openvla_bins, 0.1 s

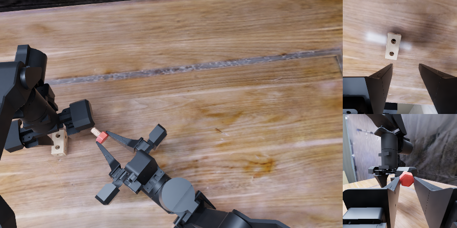R -134 56 633, -77 -63 9, 62 -72 31, 21. L -252 57 714, 8 46 88, 95 -30 7, 46. Camera 766, -1 -38 -92

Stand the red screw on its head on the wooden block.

128 128 128 128 128 128 42 138 123 116 131 128 111 136
